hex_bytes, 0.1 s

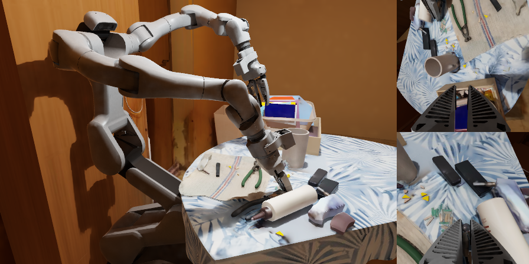R 299 492 775, 50 86 10, 26 -4 -97, 17. L 281 278 1128, 37 91 -17, -69 39 61, 26. Camera 510, 0 34 94, 100 0 0

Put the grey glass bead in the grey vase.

8547F37957FF8077FEE36800800800800800800C7B
